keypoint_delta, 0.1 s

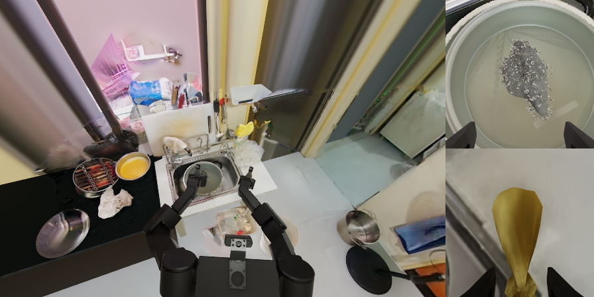R 207 1190 669, 22 82 53, 93 -1 -37, 39. L -127 1143 660, 8 77 63, 99 1 -13, 67. Camera 1231, 2 78 63, 100 -3 0

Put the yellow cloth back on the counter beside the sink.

R520490535503499499494500503 L496503464513491503506493511
